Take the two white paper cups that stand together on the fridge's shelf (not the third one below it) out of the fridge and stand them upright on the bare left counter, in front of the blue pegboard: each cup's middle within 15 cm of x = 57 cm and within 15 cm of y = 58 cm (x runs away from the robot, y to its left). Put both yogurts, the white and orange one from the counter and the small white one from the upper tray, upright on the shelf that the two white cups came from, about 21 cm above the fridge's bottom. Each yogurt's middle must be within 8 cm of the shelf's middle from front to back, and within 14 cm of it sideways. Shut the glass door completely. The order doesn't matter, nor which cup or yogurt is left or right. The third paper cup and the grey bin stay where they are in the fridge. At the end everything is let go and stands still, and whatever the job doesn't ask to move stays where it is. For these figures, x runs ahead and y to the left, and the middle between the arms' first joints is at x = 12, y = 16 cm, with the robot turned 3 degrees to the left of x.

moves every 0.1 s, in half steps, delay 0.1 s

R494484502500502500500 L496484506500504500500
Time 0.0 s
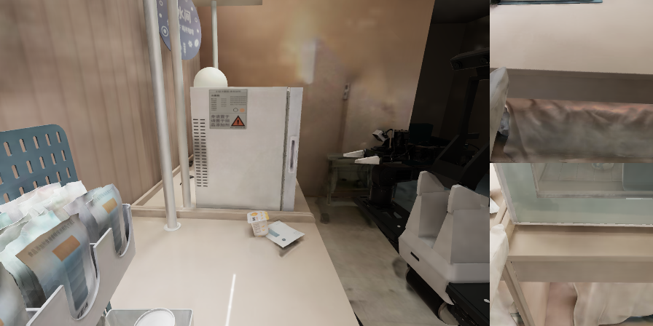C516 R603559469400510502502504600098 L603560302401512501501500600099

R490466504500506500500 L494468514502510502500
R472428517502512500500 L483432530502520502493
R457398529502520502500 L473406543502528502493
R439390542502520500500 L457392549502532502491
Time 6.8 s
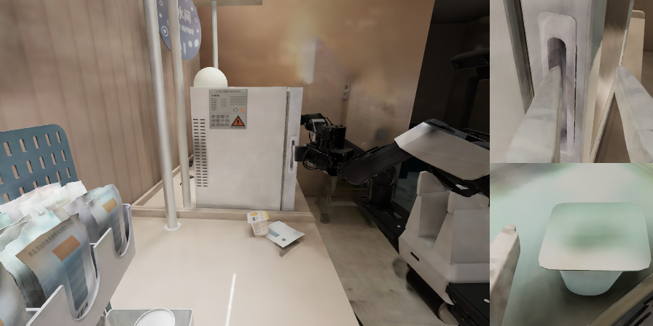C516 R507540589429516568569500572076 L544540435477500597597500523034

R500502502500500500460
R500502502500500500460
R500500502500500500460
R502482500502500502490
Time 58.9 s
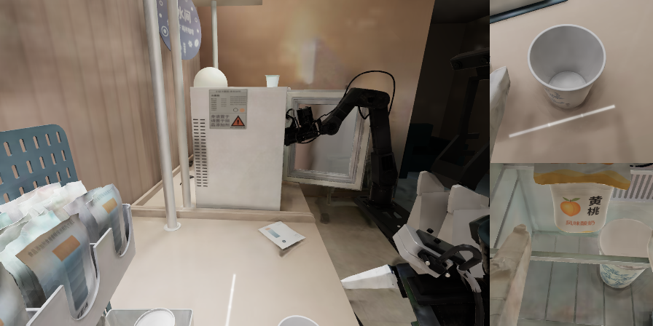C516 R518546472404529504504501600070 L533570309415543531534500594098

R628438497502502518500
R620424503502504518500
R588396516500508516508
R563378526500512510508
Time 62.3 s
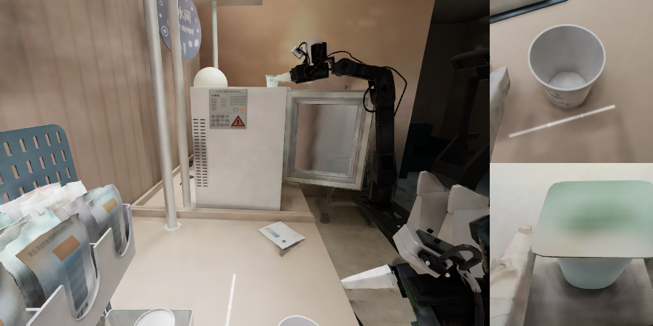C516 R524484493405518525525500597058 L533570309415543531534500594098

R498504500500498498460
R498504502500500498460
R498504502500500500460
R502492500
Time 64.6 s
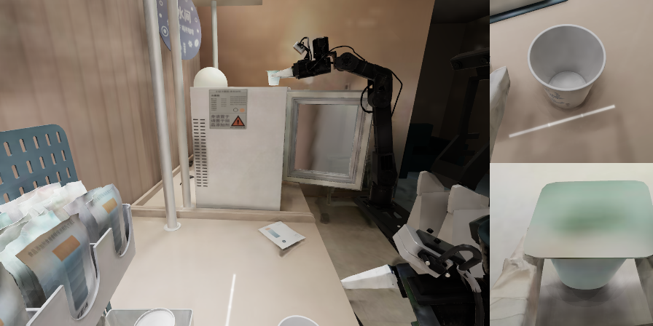C516 R526481493405519524525501597053 L533570309415543531534500594098

R576496490
R606494487
R618506489
R610520489
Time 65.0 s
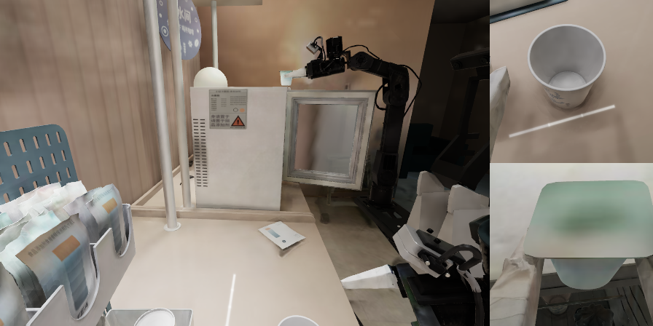C516 R544479491405518524524501597053 L533570309415543531534500594098

R568568492
R532604495
R496638498500498492490
R478652501500498492490
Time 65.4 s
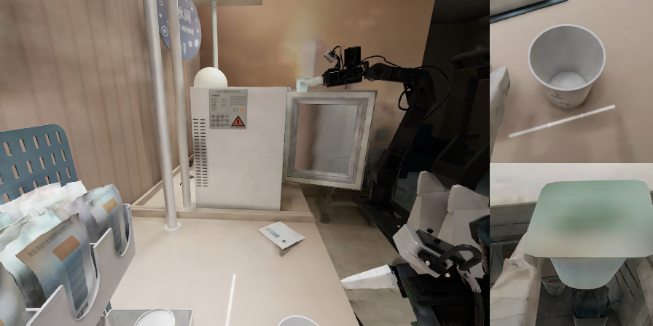C516 R553491489404516524524501597053 L533570309415543531534500594098

R474650501500498494490
R478648499
R474646499
R466646499498498494490
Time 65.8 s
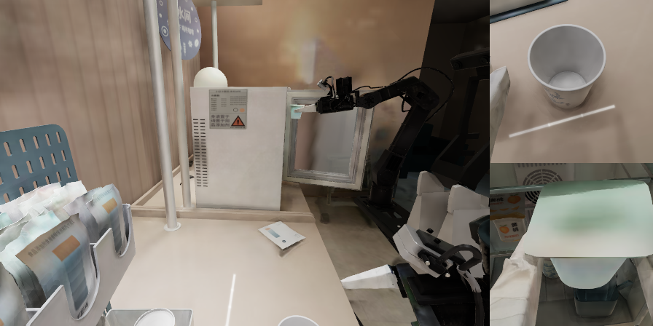C516 R549516490404516523524500597053 L533570309415543531534500594098

R440636506498498492490
R418618512500498494490
R390578521
R379550525
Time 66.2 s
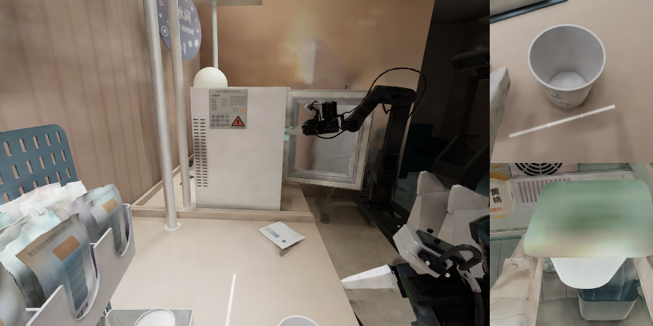C516 R536538492404518523523500597053 L533570309415543531534500594098

R375520527
R379506527
R403512522
R422518516
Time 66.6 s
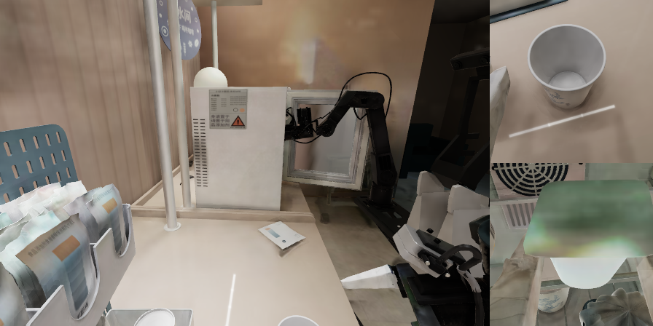C516 R513543496404519522523500597053 L533570309415543531534500594098

R452524511
R472528507
R488520502500500500518
R494512502500500500518
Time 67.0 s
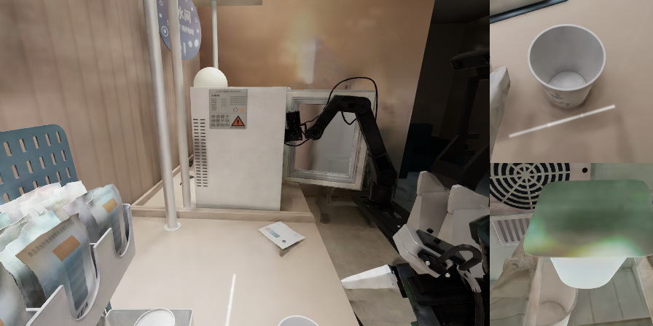C516 R505547498404519522523500597053 L533570309415543531534500594098

R498506500500500498515
R500510500
R500510500
R500512500
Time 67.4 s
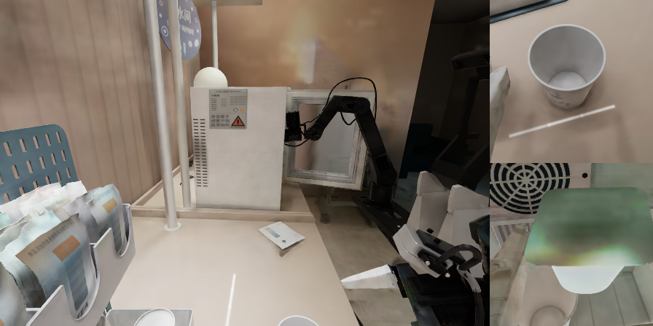C516 R504546498404518522523500597069 L533570309415543531534500594098

R500510500
R500508500
R500506500
R500504500
hold
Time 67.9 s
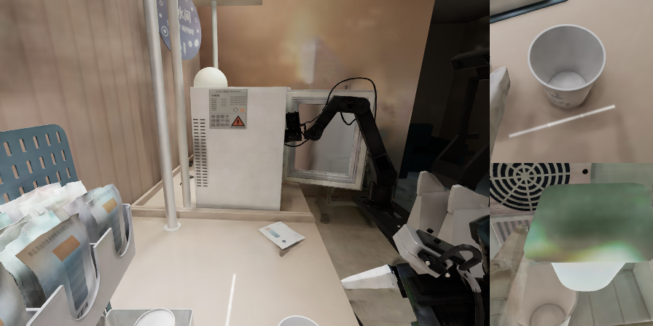C516 R505547498404519522523500597069 L533570309415543531534500594098

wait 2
R518498498
R534496493
R574486484
R603472477
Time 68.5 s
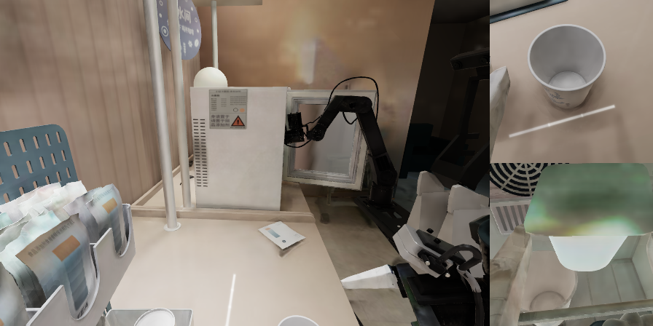C516 R509549497405521522522500597069 L533570309415543531534500594098

R623460471500500504500
R627454471
R625446467500498506500
R621440463500496506500
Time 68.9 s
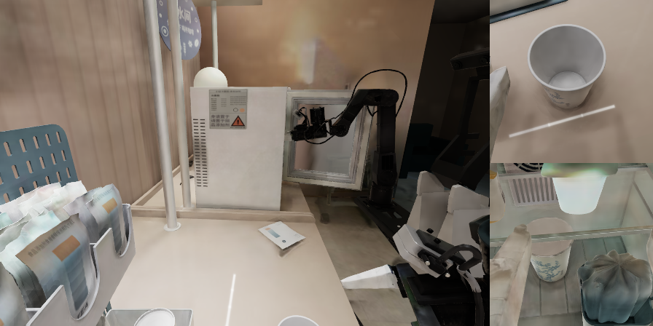C516 R531541492404519522522500597069 L533570309415543531534500594098

R607430451500492506492
R595416442502488508492
R588408436502484510487
R586402436500482512490
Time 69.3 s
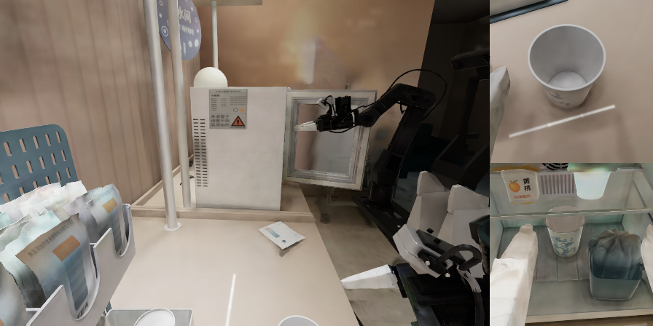C516 R552529483403517516517500599060 L533570309415543531534500594098

R595408442500482512486
R605416445500482512490
R617430453500482512486
R623438459500482512490
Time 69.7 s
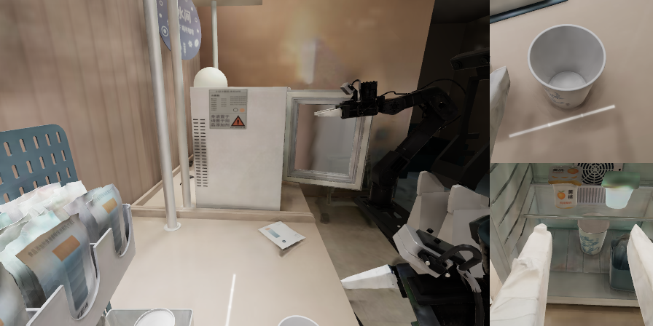C516 R570514472401512505505500600042 L533570309415543531534500594098

R629454469500484510486
R633464475500482510490
R638480483498482512486
R638490489498484512490
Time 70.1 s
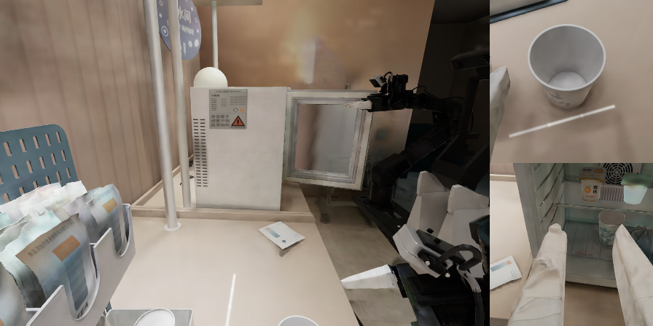C516 R598507466401507492492500600022 L533570309415543531534500594098

R638508497498484510487
R636516505498484510491
R627524523498488510486
R617526541498494510491
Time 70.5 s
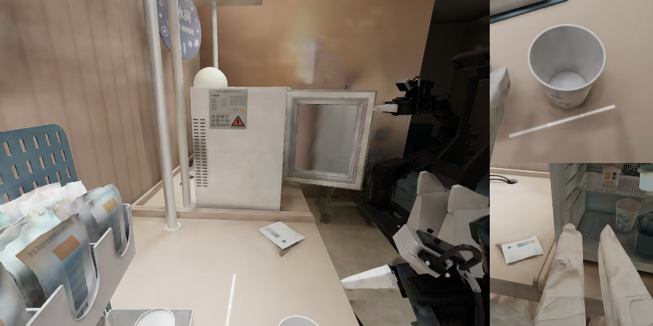C516 R620511466401504483483500599005 L533570309415543531534500594098

R598512566498504508500
R582498584498512506500
R562490594500516506500
R553492599500518504500
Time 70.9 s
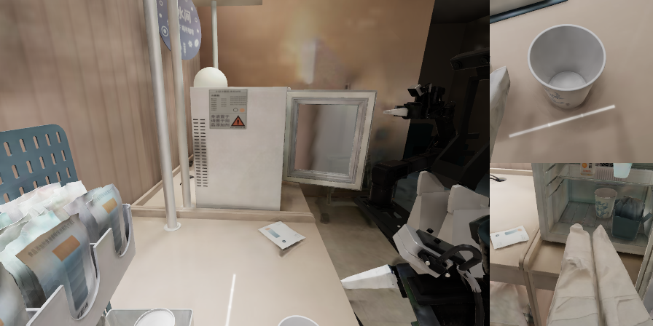C516 R639514483400501491491499600000 L533570309415543531534500594098

R547498601498518504500
R543502601498518504500
R520504584498518504500
R498500566498518504500
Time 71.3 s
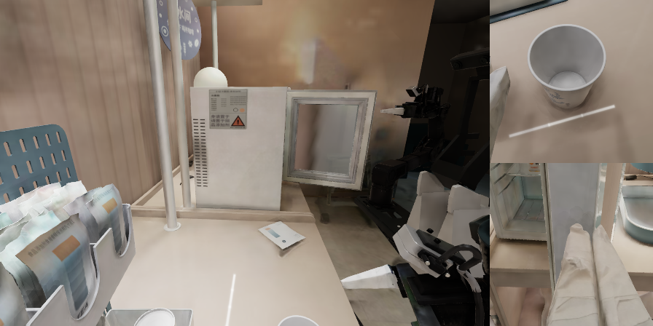C516 R646514502400500506506500600000 L533570309415543531534500594098

R461502541498522500500
R433500524500526500500
R438506508500522500500
R458510501500514500500
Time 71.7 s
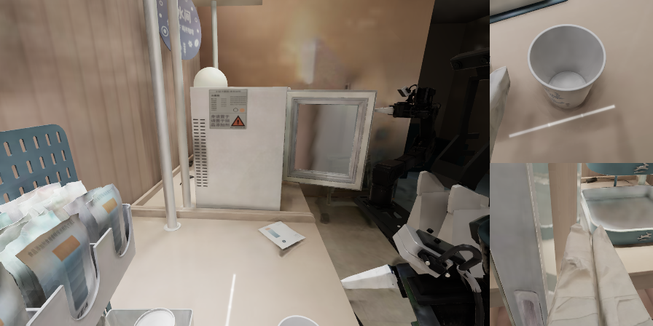C516 R638514508402500522522500598000 L533570309415543531534500594098

R482506500500506500500
R494502500
hold
hold
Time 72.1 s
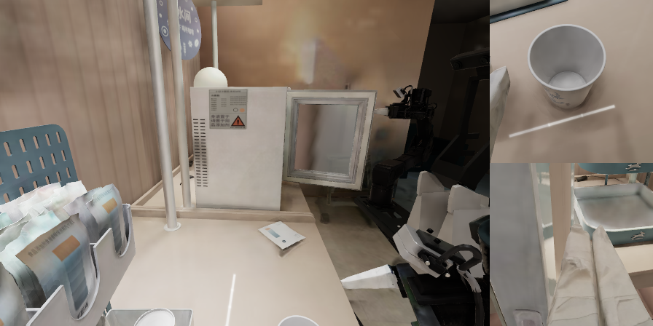C516 R634515508403500526526499597000 L533570309415543531534500594098

hold
R496500492498494502500
R491500480498490502500
R489500470500484500500
R489500466500482500500
R487500464498482500500
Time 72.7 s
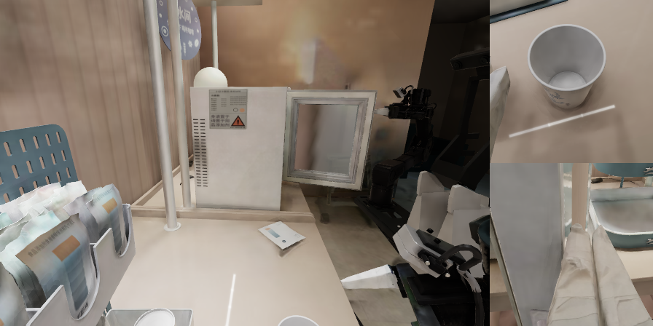C516 R632515504402500518518499598000 L533570309415543531534500594098

R485502460498482500500
R479500451500480500500
R472500441500478500500
R462504435500480498500
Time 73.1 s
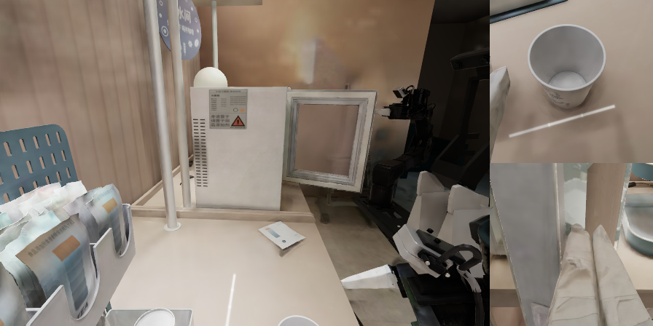C516 R629514496400499503503500600000 L533570309415543531534500594098

R456506435500484498500
R442512433500486498500
R428518432500488498500
R420520428502488496500
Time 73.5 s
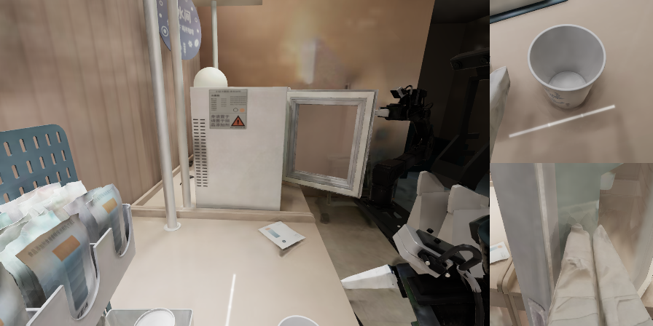C516 R620515483400498492491501600000 L533570309415543531534500594098

R418520428502488496500
R418516430502490496500
R418516432502492496500
R416520434502494496500
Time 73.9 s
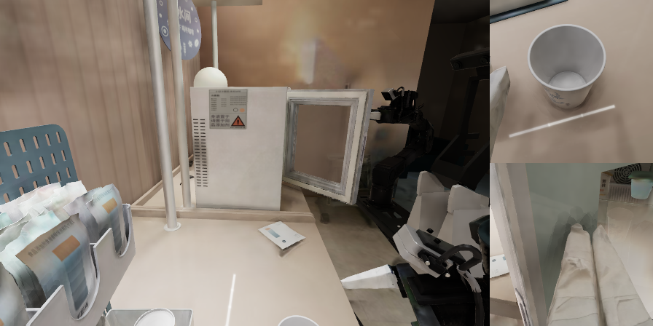C516 R603517467401498483483500599000 L533570309415543531534500594098

R416526438500496496500
R417522448
R415516456
R415516452502502498500
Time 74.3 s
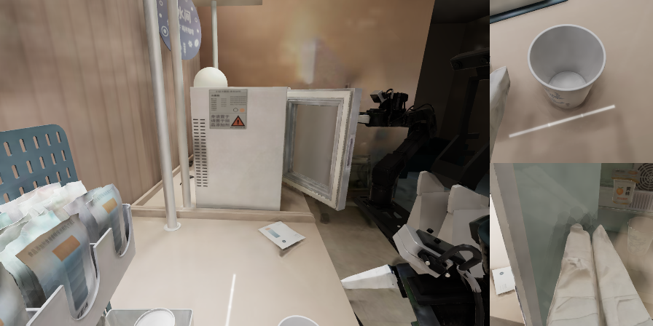C516 R589519458402498482482501598000 L533570309415543531534500594098

R413522460502506498500
R417526466502506496500
R419526472502508496500
R423520480502510498500
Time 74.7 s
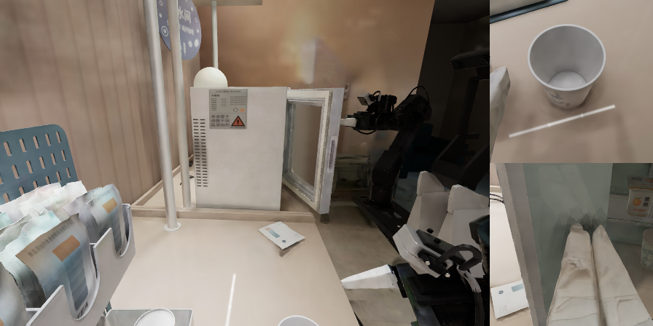C516 R573521450401499485485501599000 L533570309415543531534500594098

R428518484502512498500
R434514488500512498500
R438512488500510498500
R442506491500508500500
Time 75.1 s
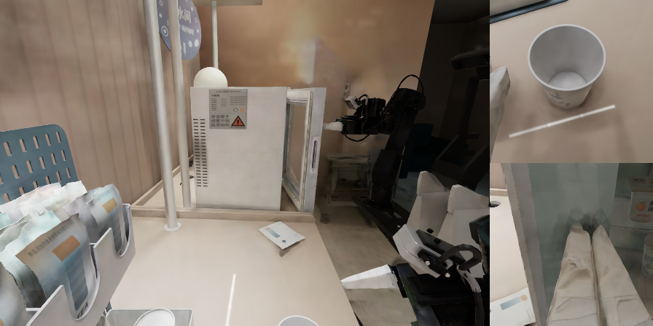C516 R559524447400500492492500600000 L533570309415543531534500594098

R446504493500506500500
R450502493
R450502491498504500500
R456504495
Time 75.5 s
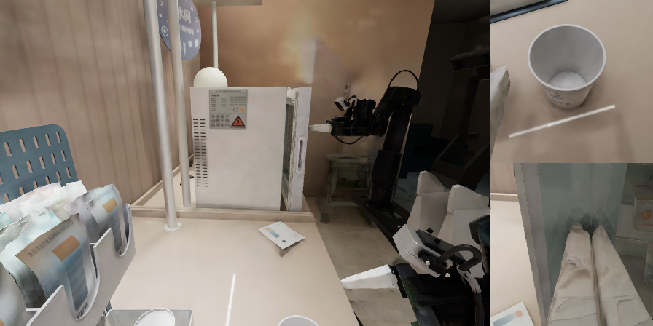C516 R550525445400500495495500600000 L533570309415543531534500594098

R464504497500504500500
R480500501
R492496500
R510494502498502502514
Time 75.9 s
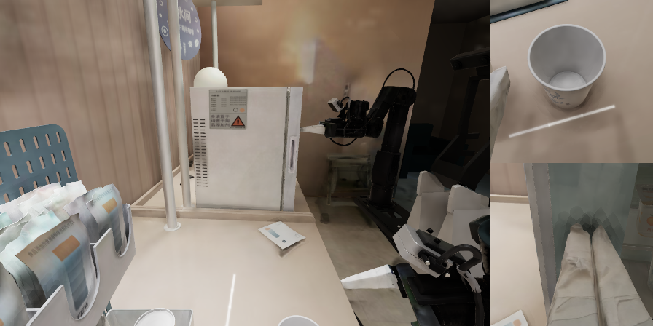C516 R545526444400501497497500600000 L533570309415543531534500594098

R526492501498502502509
R552486503500500502540
R570484500500498500540
R558488501500498500540
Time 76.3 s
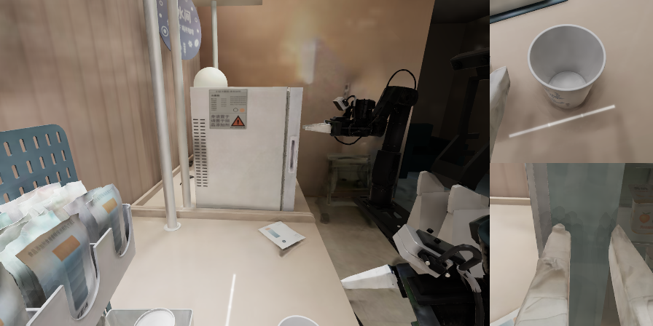C516 R551525445400500499499500600032 L533570309415543531534500594098

R538492499498498500540
R518500500500500498540
R508502498500500500527
R502500500500500500511
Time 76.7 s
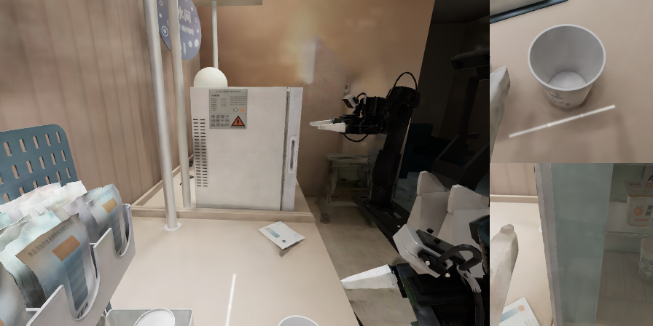C516 R557523445400500498498500600090 L533570309415543531534500594098

hold
hold
hold
hold
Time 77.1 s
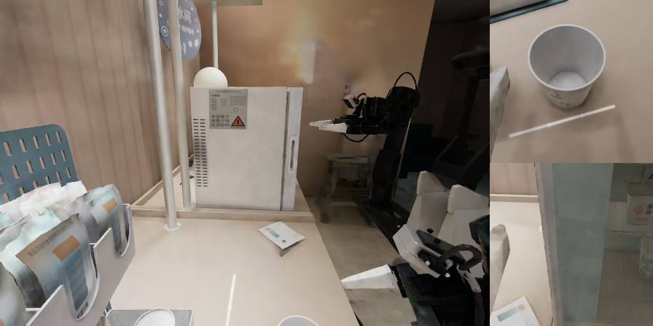C516 R558523445400500498498500600097 L533570309415543531534500594098

hold
hold
hold
hold
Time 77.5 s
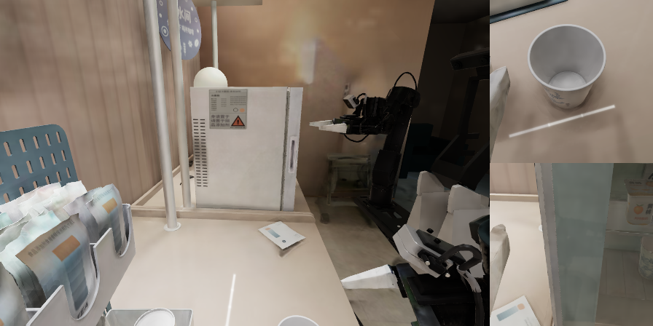C516 R558523445400500498498500600097 L533570309415543531534500594098

hold
hold
hold
hold
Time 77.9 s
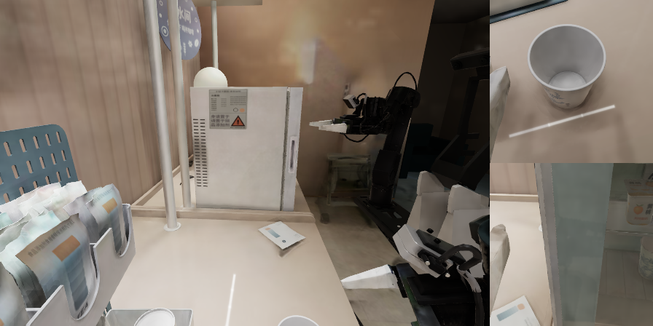C516 R558523445400500498498500600097 L533570309415543531534500594098

hold
hold
hold
hold
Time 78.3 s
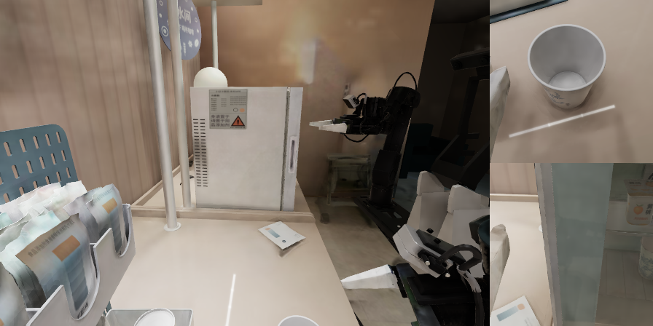C516 R558523445400500498498500600097 L533570309415543531534500594098

done
